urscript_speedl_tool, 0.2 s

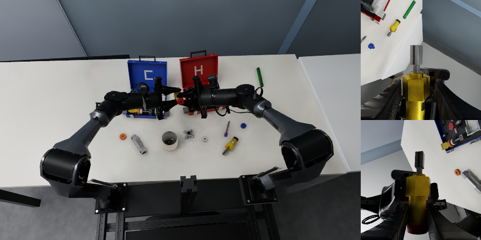R 8 660 437, -92 35 18, 24 86 -45, 24. L -11 672 459, 90 23 38, 1 -87 50, 41. Camera 922, 0 88 47, 100 0 0

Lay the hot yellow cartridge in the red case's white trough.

speedl(in_tool([0.006, 0.005, 0.004, -0.01, 0.02, 0.00]), a=5) # right
rq_move(232) # right
speedl(in_tool([0.002, 0.001, -0.057, 0.00, 0.00, 0.00]), a=5) # left
rq_move(134) # left
